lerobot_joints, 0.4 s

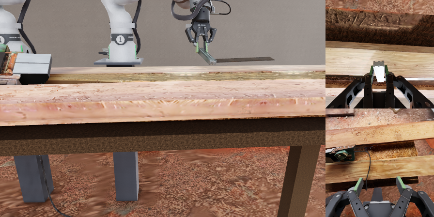R joints -3 -63 -7 -160 -4 125 -5, 347 -359 481, 48 -2 -88, 0 -100 2, 85. L joints -41 -14 105 -154 -1 166 -121, 252 677 160, 27 2 -96, -15 99 -2, 29. Camera 1267 494 217, -95 1 -30, 2 100 0
{"right_j1.pos": -3.4, "right_j2.pos": -63.1, "right_j3.pos": -6.8, "right_j4.pos": -159.7, "right_j5.pos": -3.7, "right_j6.pos": 125.4, "right_j7.pos": -5.1, "right_grip.pos": 100, "left_j1.pos": -41.1, "left_j2.pos": -13.9, "left_j3.pos": 104.8, "left_j4.pos": -154.1, "left_j5.pos": -0.9, "left_j6.pos": 165.7, "left_j7.pos": -121.1, "left_grip.pos": 34}

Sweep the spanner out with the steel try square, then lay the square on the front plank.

{"right_j1.pos": -3.4, "right_j2.pos": -63.1, "right_j3.pos": -6.8, "right_j4.pos": -159.7, "right_j5.pos": -3.7, "right_j6.pos": 125.4, "right_j7.pos": -5.1, "right_grip.pos": 100, "left_j1.pos": -63.0, "left_j2.pos": -20.6, "left_j3.pos": 129.8, "left_j4.pos": -153.0, "left_j5.pos": 5.3, "left_j6.pos": 173.9, "left_j7.pos": -121.5, "left_grip.pos": 0}
